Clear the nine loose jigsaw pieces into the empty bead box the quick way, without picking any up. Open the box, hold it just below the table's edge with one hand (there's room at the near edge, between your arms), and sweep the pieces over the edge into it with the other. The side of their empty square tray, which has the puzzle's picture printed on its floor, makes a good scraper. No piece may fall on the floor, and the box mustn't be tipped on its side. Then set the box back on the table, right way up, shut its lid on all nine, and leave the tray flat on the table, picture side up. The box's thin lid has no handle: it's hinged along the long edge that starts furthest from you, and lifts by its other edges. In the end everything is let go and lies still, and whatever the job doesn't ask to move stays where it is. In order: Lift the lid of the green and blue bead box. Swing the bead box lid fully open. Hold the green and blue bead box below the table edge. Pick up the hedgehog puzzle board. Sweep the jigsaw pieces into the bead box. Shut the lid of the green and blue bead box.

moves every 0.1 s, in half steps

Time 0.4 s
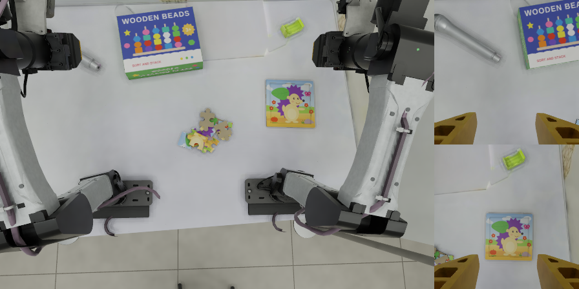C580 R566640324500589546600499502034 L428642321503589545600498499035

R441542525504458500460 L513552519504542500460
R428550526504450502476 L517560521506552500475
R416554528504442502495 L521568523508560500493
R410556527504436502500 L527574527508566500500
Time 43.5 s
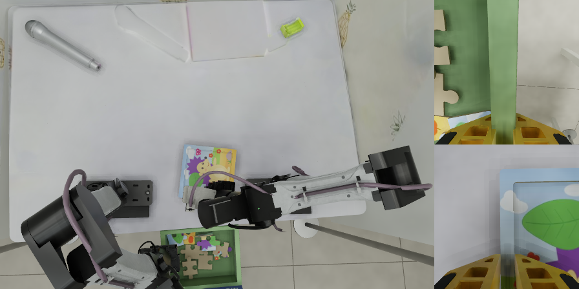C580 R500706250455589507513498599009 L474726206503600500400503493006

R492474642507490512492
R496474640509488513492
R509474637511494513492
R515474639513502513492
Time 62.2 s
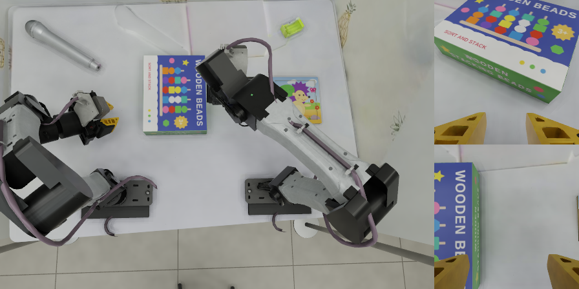C580 R517675316502587549600498501059 L442690302572557538548499412029

hold
hold
hold
hold
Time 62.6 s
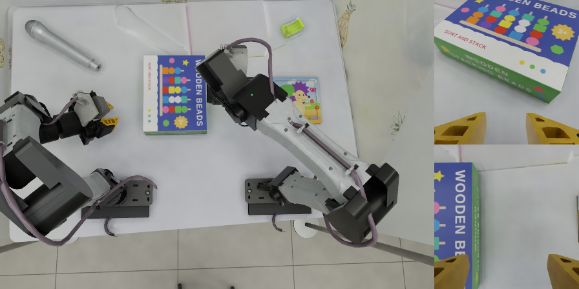C580 R517675316502587549600498501059 L442690302572557538548499412029

hold
hold
hold
hold
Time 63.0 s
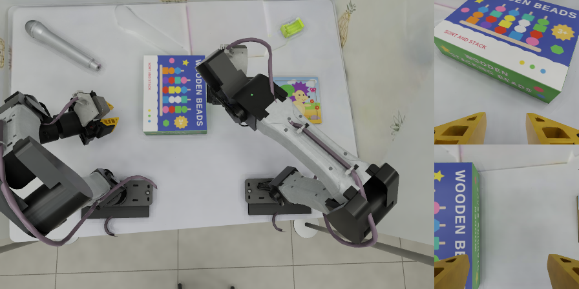C580 R517675316502587549600498501059 L442690302572557538548499412029

done
